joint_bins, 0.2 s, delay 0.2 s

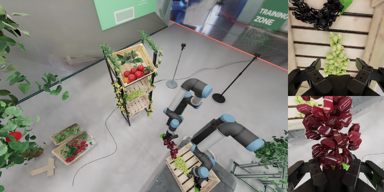R joints -184 -67 123 -163 -86 -64, 564 -132 317, 31 6 -95, 84 -49 24, 61. L joints -191 -45 102 -147 -93 -88, 624 246 180, -1 -5 -100, 97 -23 0, 85. Camera 988 -97 1559, -45 -41 -79, -67 74 0

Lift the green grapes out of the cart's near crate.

116 127 131 131 128 160 64 128 128 128 128 128 128 254
